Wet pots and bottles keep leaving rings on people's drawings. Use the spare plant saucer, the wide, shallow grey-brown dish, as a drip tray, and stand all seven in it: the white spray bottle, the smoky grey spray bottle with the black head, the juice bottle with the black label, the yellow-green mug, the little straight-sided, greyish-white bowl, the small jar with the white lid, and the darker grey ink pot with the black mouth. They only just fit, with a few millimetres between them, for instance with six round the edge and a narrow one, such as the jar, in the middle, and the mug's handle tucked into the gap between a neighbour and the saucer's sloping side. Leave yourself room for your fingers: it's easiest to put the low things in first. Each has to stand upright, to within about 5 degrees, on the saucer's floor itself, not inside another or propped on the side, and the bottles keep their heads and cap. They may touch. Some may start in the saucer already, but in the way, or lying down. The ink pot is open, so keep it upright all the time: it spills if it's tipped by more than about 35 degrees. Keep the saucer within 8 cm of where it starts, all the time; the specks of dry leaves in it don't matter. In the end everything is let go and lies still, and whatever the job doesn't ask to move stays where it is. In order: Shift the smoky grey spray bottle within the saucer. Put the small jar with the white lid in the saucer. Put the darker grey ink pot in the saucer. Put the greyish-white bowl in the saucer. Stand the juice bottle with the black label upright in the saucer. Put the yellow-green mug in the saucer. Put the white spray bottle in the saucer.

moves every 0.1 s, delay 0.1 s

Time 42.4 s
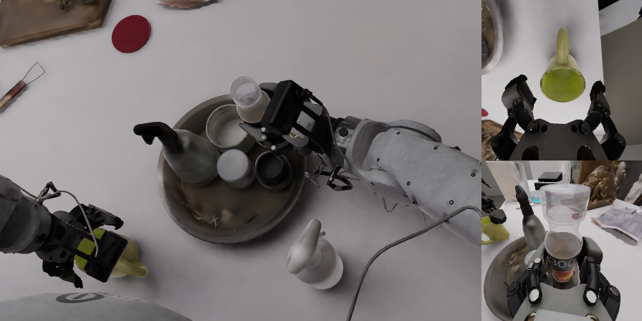C567 R452679331411508544545499590058e551628253 L385696278515599493455500411108e316587257

R497514497 L500504499500501500460
R498510499 L500502499500500500470
R498507499 L499501499500500500480
R499505499500500500522 L499501499500500500480
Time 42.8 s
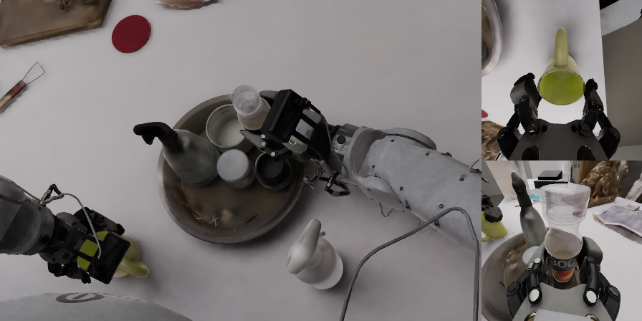C567 R451683331411508545545499589058e548630254 L385697278515599493455500411086e316588257

R499504499500500500522 L499501499499500500480
R499503499499500500517 L499492499
R500502499 L500483500
R500502499 L506471504
